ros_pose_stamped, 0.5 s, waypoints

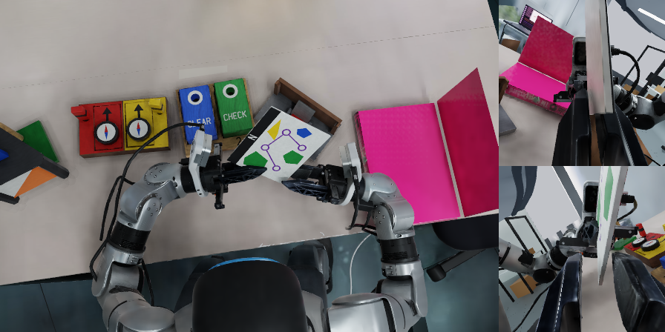R 233 -79 148, 21 94 27, 87 -6 -48, 22. L 251 -35 164, 2 -98 19, -85 8 51, 3. Camera 81 0 921, 22 -2 -97, -10 -100 0
right_pose: {position: {x: 0.2330, y: -0.0789, z: 0.1484}, orientation: {x: -0.553, y: -0.244, z: -0.471, w: 0.642}}
right_gripper: {position: 0.0216}
left_pose: {position: {x: 0.2511, y: -0.0348, z: 0.1639}, orientation: {x: 0.558, y: -0.305, z: 0.384, w: 0.670}}
left_gripper: {position: 0.0030}

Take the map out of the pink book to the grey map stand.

right_pose: {position: {x: 0.2280, y: -0.1106, z: 0.1354}, orientation: {x: -0.564, y: -0.258, z: -0.478, w: 0.621}}
right_gripper: {position: 0.0227}
left_pose: {position: {x: 0.2512, y: -0.0078, z: 0.1437}, orientation: {x: 0.569, y: -0.358, z: 0.384, w: 0.633}}
left_gripper: {position: 0.0000}
